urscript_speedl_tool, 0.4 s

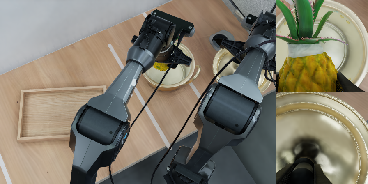R 294 840 462, 5 99 12, 87 2 -50, 22. L 70 843 490, 12 96 24, 90 0 -43, 54. Camera 979, 0 91 42, 100 0 0

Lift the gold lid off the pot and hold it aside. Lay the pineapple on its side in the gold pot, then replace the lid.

speedl(in_tool([-0.001, -0.002, 0.000, 0.00, 0.00, 0.00]), a=5) # right
rq_move(255) # right
speedl(in_tool([0.000, -0.001, 0.006, -0.01, -0.01, -0.01]), a=5) # left
rq_move(173) # left
